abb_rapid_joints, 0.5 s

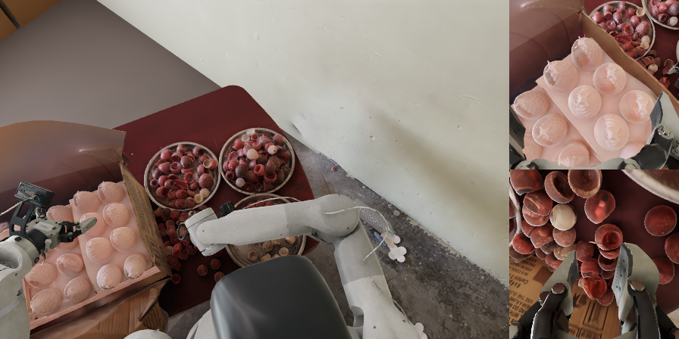R joints -6 -95 -8 -86 157 22 -75, 341 164 65, 22 17 -96, -85 -44 -27, 35. L joints 128 -29 -162 -118 -7 -19 -76, 360 439 342, 75 -30 -58, -39 -92 -2, 126. Camera 43 17 1169, 42 -3 -91, -9 -100 -1
T_ROB_R: MoveAbsJ [-5.8,-95.4,-7.6,-86.1,156.7,21.9,-75.4], vmax, fine, tool0;
T_ROB_R: g_MoveTo 35.4;
T_ROB_L: MoveAbsJ [127.9,-29.5,-162.3,-118.2,-7.3,-18.6,-75.6], vmax, fine, tool0;
T_ROB_L: g_MoveTo 126.2;

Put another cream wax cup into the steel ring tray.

T_ROB_R: MoveAbsJ [-1.2,-104.3,-13.0,-75.7,157.1,29.8,-75.0], vmax, fine, tool0;
T_ROB_R: g_MoveTo 34.2;
